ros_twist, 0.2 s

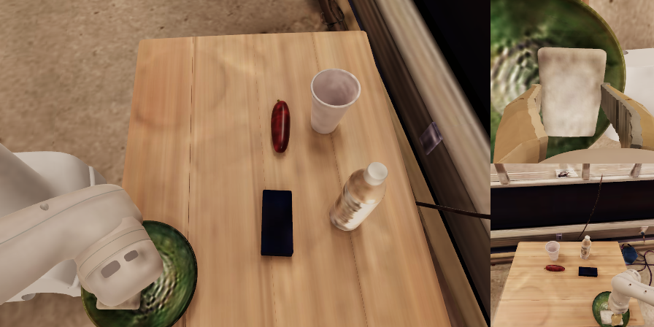R 325 -233 43, -31 0 -95, -95 3 31, 90. Camera 540 -360 680, 3 46 -89, 100 -8 -1

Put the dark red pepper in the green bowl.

twist: {linear: {x: 0.008, y: 0.002, z: 0.034}, angular: {x: 0.00, y: 0.00, z: 0.00}}
gripper: {position: 0.090}
